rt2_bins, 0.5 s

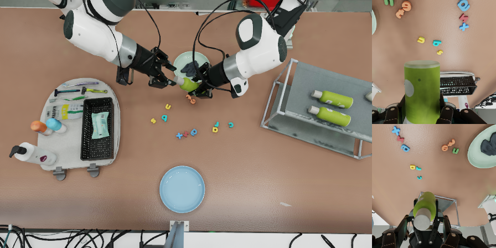R 464 -22 343, 0 71 -71, -100 0 1, 58. L 469 45 269, -1 -70 -71, 100 -1 -1, 47. Camera 882 21 1035, -33 0 -95, 0 100 1

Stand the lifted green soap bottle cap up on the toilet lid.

0 128 136 120 128 128 128 90 128 128 128 128 128 128 236
